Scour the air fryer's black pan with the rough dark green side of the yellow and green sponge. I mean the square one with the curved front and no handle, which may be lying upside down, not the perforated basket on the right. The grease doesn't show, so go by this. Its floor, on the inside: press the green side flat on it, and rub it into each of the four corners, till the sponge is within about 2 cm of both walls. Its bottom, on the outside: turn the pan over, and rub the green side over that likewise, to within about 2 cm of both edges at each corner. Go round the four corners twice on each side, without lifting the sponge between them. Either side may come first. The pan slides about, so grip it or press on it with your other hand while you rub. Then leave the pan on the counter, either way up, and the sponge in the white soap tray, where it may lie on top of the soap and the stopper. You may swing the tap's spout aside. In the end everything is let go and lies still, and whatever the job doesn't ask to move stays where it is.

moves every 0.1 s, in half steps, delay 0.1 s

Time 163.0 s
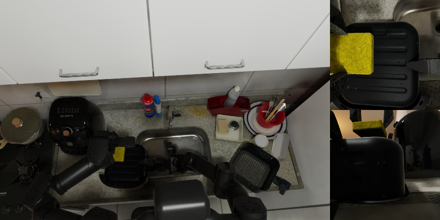C565 R458825320400499497499600493091e564763286 L435802330498600497496497400065e390730266

R502504498 L503514522e509494525
R502504500 L501514520e509490525
R500504500 L499512522500500502490
R500504498 L501514520
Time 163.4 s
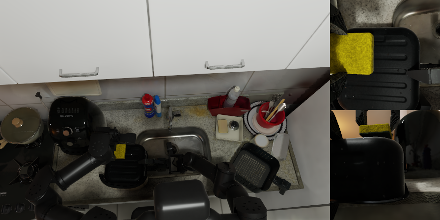C565 R458825320400499497499600493091e564763286 L436805334498600496496496400065e392730270

R502504498 L503516518
R502504498 L501514516498500502490
R502504498 L501512514
R502504498 L501510512e505492514
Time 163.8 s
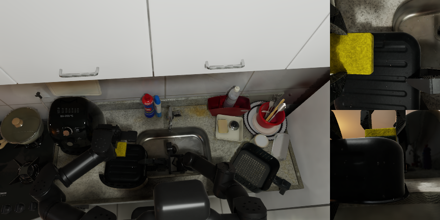C565 R458825320400499497499600493091e563763286 L436808338497600495496495400065e394731272

L500510508e501490510
L498510506
Re505494508 L498512504
Re505494508 L500512502
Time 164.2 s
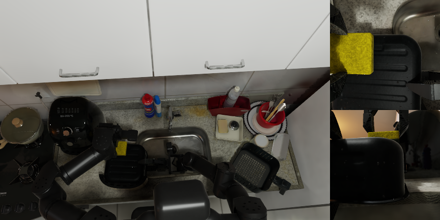C565 R458825320400498498499600493091e563763286 L436810339496600495496495400065e395731274

R502502498 L500512500
L502512498
L502512498
L502512498
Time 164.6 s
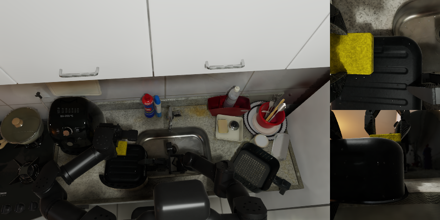C565 R458825319400499497499600493091e564763287 L436812340496600495496495400065e395731275

L500512498
L500512496e500494504
L500514496e500494504
L496506500
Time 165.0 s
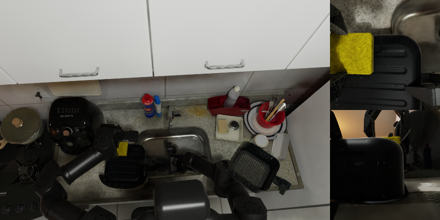C565 R458825319400499497499600493091e564762287 L437814339497600495496494400065e396731275

L496504500
L496508500
L496510500
L498508498
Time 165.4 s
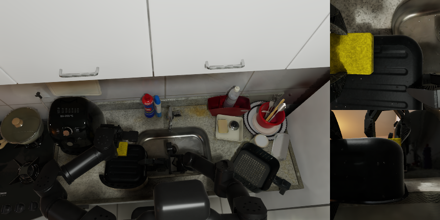C565 R458825319400499497499600493091e564762288 L437815340496600495496495400065e396731275

L500506496
L500506496
L500504496
L500504496
L500504496
L500502496
hold
L501502486
L500500474
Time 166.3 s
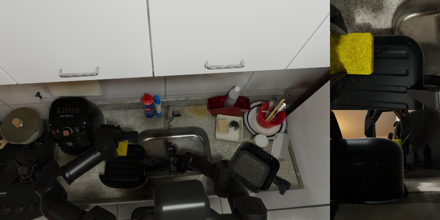C565 R458825319400499497499600493091e564762288 L437815339496600495496495400065e395731275

L500500466
L498500466
L498500466
L498500468
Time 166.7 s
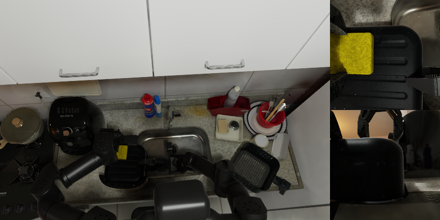C565 R458825319400499497499600493091e564762288 L437815334497600495496495400065e393730272

L500500468
L500500466
L498500466
L498502466
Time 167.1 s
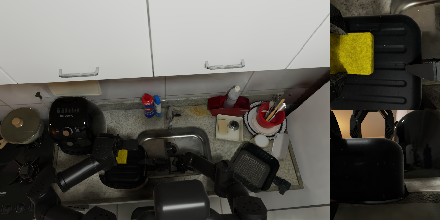C565 R458825319400499497499600493091e564762288 L437815328497600495496495400065e391730269

L498502466
L498500464
L498500464
L498502466
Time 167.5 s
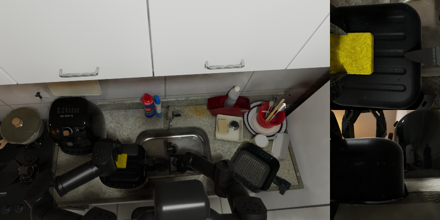C565 R458825319400499497499600493091e564762288 L437814322497600496496495400065e389728265

L498502466
L498500464
L500500464
L500500464
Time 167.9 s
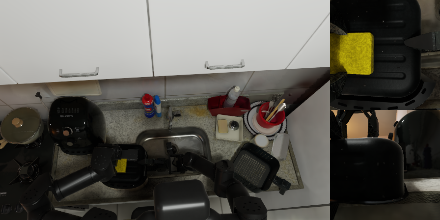C565 R458825319400499497499600493091e564762288 L437814317497600496496495400065e388727262

L498500464
L498500464
L498502474
L499502480
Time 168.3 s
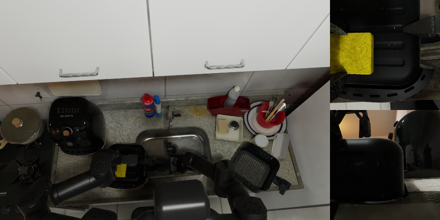C565 R458825319400499497499600493091e564762288 L437814311497600496496495400065e386726259

L499500484
L511502487
L523502491498496500490
L533500492498494500490
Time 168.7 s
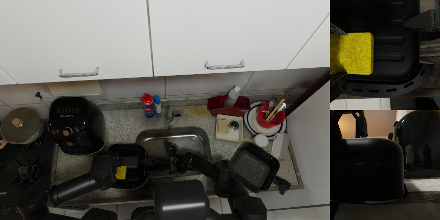C565 R458825319400499497499600493091e564762288 L438814309496600495497495400065e386726259

L539500492
L539500492500498498490
L536498494500496498490e519528519
L539498492498496500490e521528521
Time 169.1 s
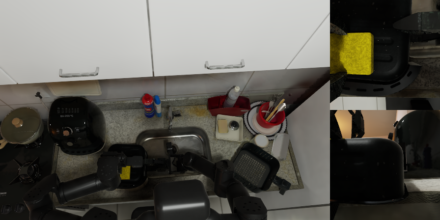C565 R458825319400499497499600493091e564762288 L443814308496600495501495400065e389730263

L537500492
L534500496500496500490
L524498497
L526498498500498498490
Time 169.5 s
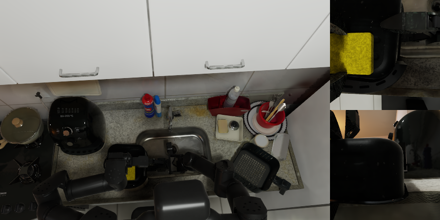C565 R458825319400499497499600493091e564762288 L449814307496600494504495400065e393735268

L530498498500496498490
L534498498
L528498500500498500490
L518498501
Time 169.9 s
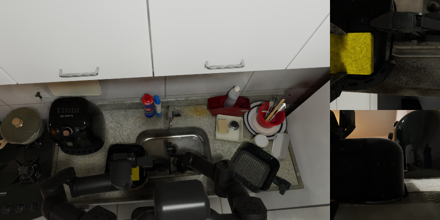C565 R458825319400499497499600493091e564762288 L455813306497600494507494400065e397737272

L510498503
L494498506
L480496507500504500490
L469498508500506500490
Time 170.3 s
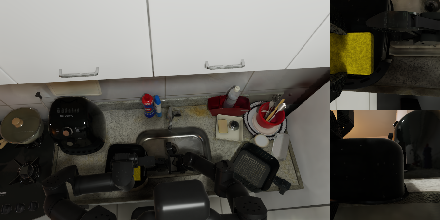C565 R458825319400499497499600493091e564762288 L456813306497600494506494400065e397737273

L465498510502506500490
L465500510502506500490
L476498507
L481500515502502500490
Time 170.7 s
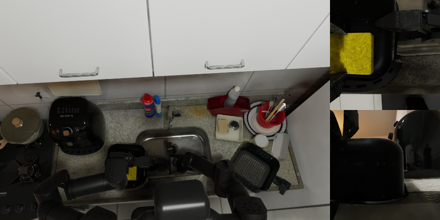C565 R458825319400499497499600493091e564762288 L450813307497600494500494400065e393734268

L484500525502504500490
L482500535502504500490e496486506
L480500537
L477496543504502502490
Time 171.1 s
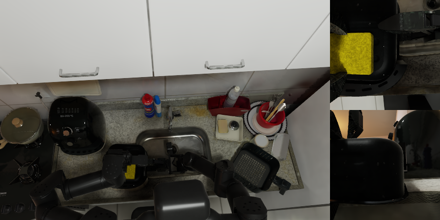C565 R458825319400499497499600493091e564762288 L449814310498600493497493400065e392733267

L482494531
L488494531
L494496534
L498498540
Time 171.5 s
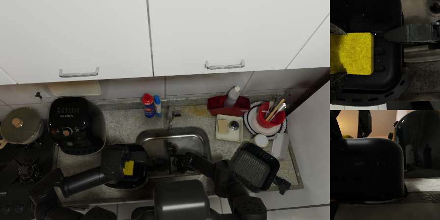C565 R458825319400499497499600493091e564762288 L446814315497600493496493400065e392732268

L500498540
L500496540
L500496540
L499496542
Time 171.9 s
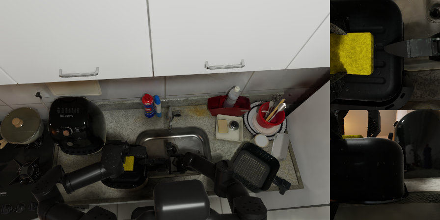C565 R458825319400499497499600493091e564762288 L446814321497600493496493400065e394733271

L498496532
L500496532
L504496534
L506496540
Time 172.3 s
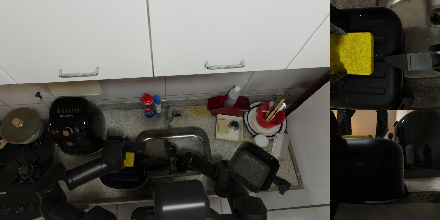C565 R458825319400499497499600493091e564762288 L447815326497600493496493400065e396733273

L504498538
L504498538
L504496538e513492525
L506496538e513490525
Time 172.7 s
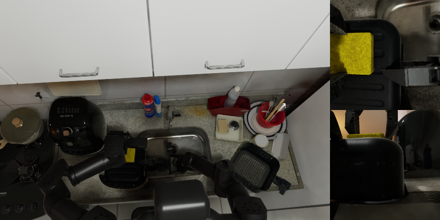C565 R458825319400499497499600493091e564762288 L448815331497600493496493400065e398734277

L502494530
L511496521
L521496517
L529496518
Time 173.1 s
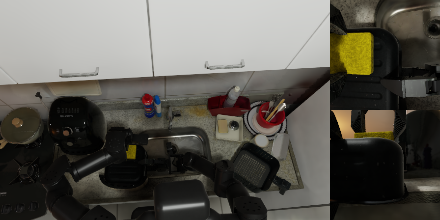C565 R458825319400499497499600493091e564762288 L449815335497600493496493400065e400733280

L531498518
L529498516
L519498511
L522498505
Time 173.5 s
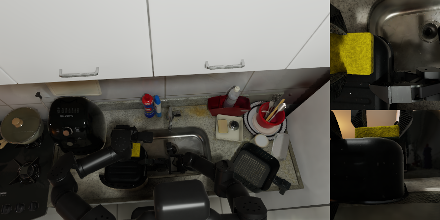C565 R458825319400499497499600493091e564762288 L455815338497600494496494400065e404734284

L526498504
L532498502
L524498501e513492519
L516496501e505488514
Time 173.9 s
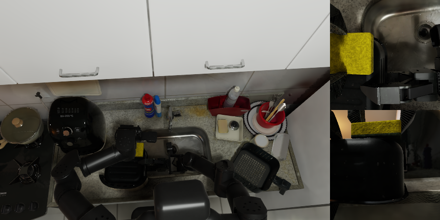C565 R458825319400499497499600493091e564762288 L459815338497600494497494400065e407735286

L508496502
L494496504
L480496505
L468496504
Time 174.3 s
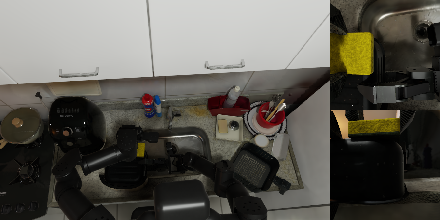C565 R458825319400499497499600493091e564762288 L460815338497600494496494400065e407734287

L464498504
L464500504
L466500504
L468500504
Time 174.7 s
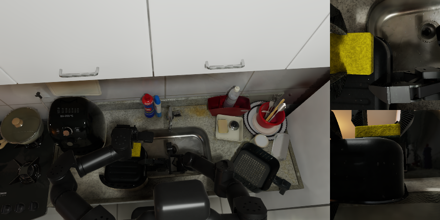C565 R458825319400499497499600493091e564762288 L454815338497600494495494400065e404732285

L466500504
L464500504
L462500504
L462500504
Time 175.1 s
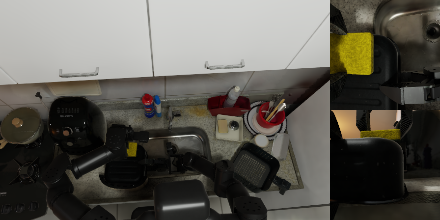C565 R458825319400499497499600493091e564762288 L449815339497600494495494400065e401731282

L462500504
L462500504
L462500504
L466500502
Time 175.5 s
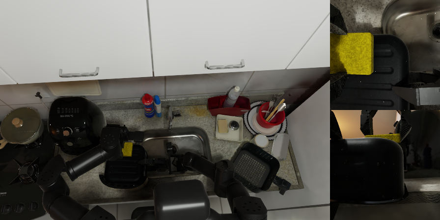C565 R458825319400499497499600493091e564762288 L443815339497600494495494400065e398730279

L466500502
L468500502
L477498491
L487498479
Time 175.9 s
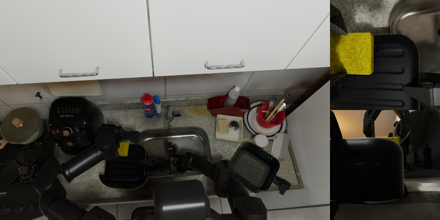C565 R458825319400499497499600493091e564762288 L438815339497600494495494400065e395728277

L496498470
L498498470
L498500470
L498500472
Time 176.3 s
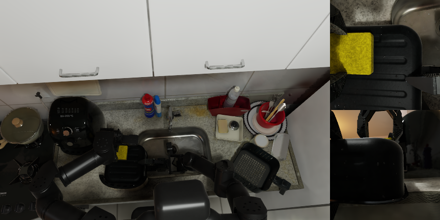C565 R458825319400499497499600493091e564762288 L437814334497600494496494400065e393728273

L498500470
L498500468
L498500466
L500500466
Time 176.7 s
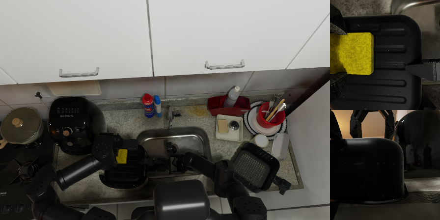C565 R458825319400499497499600493091e564762288 L437814328497600495496495400065e391727270

L500500466
L498500466
L498500466
L498500466
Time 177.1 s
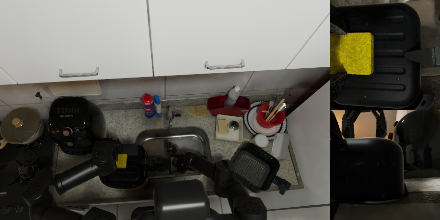C565 R458825319400499497499600493091e564762288 L437814322497600495496495400065e389726267

L498500466
L498500466
L498502466
L500502466
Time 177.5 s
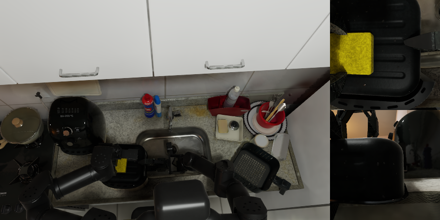C565 R458825319400499497499600493091e564762288 L437814317497600495496495400065e387725263

L498500464
L498500464
L498500474
L499502480
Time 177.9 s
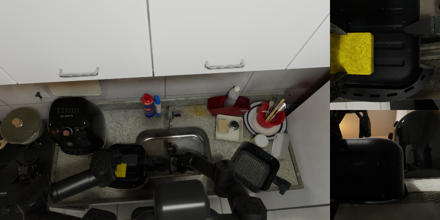C565 R458825319400499497499600493091e564762288 L437813311497600495496495400065e386724261

L499500484
L511500489
L522502493500496500490
L532502496e515530517
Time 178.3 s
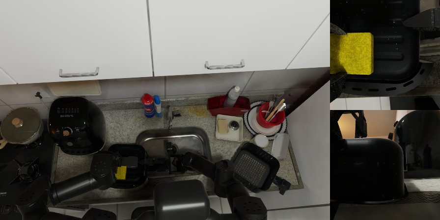C565 R458825319400499497499600493091e564762288 L438814308496600495497494400065e386724260

L536500496500496500490e517532517
L537500492
L536500494500496498490
L534500494500496500490
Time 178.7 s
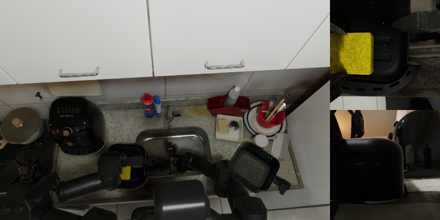C565 R458825319400499497499600493091e564762288 L444814308496600495501495400065e389729264

L536498496500496500490
L538498496
L526498498500498498490
L526498498500498500490
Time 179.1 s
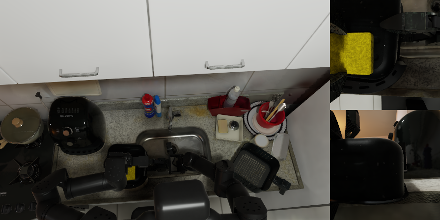C565 R458825319400499497499600493091e564762288 L450814307496600495504495400065e393733269

L530498496500496500490
L534498496500496500490
L528498498
L520498499
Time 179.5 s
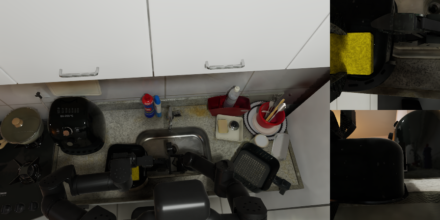C565 R458825319400499497499600493091e564762288 L455814306496600494507495400065e397735274

L510498501
L494498504
L480500507500504498490
L467500508500506500490
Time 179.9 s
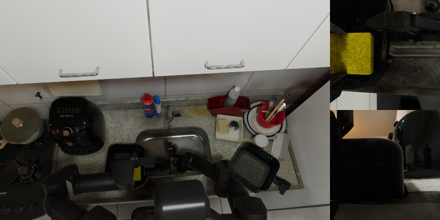C565 R458825319400499497499600493091e564762288 L456813306497600494505494400065e398736274

L463500508502506500490
L465500508502506500490
L474498506
L481498517500502500490
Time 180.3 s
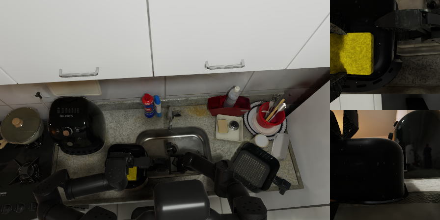C565 R458825319400499497499600493091e564762288 L451814307497600494500494400065e393734268

L484500527
L482500537502502502490
L480500537504504502490
L480498537504504500490
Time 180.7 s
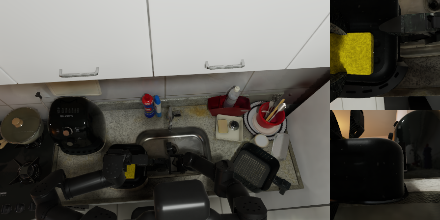C565 R458825319400499497499600493091e564762288 L448814310497600493497493400065e392733267

L484496529
L490496529
L496496534
L495496542
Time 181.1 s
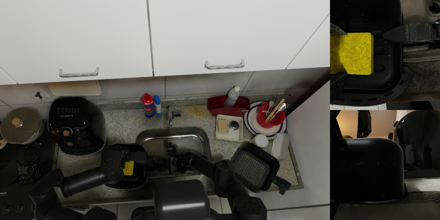C565 R458825319400499497499600493091e564762288 L447814315497600493495493400065e392732268

L498498540
L498498540
L500496540
L500496540
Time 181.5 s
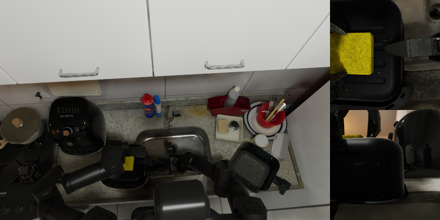C565 R458825319400499497499600493091e564762288 L446814321497600493495493400065e394732270

L498496532
L500496532
L504496536
L506496540
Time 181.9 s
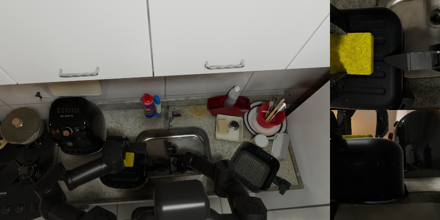C565 R458825319400499497499600493091e564762288 L447815326497600493496493400065e395733273

L506496538
L504496538
L504496538
L504496538e512490527
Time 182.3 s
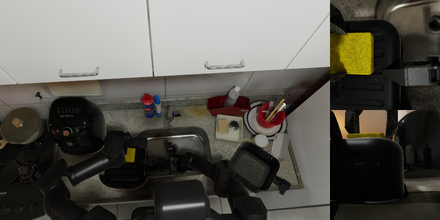C565 R458825319400499497499600493091e564762288 L448815332497600494496493400065e398734277

L502496528e509488521
L511494523
L523496517
L529498516
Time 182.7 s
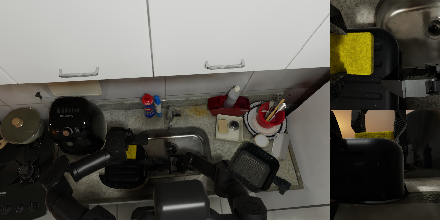C565 R458825319400499497499600493091e564762288 L449815336497600494496494400065e400733280

L529498518
L529498516
L521498511
L522498505
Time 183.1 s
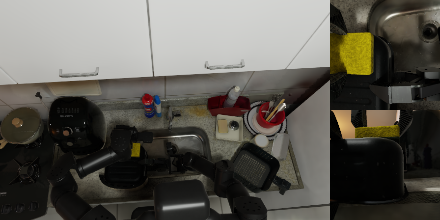C565 R458825319400499497499600493091e564762288 L455815338497600494496494400065e404734284

L526498502
L532496502
L526496502e515492519
L514498501e507490514
